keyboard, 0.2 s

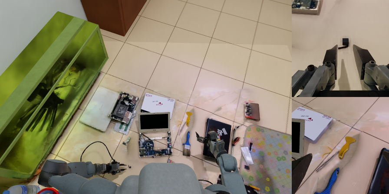R 385 1294 350, -21 58 79, 97 2 25, 101. L -160 1496 124, 76 64 11, 14 0 -99, 23. Camera 1538, -1 91 42, 100 1 0

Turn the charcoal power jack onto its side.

-
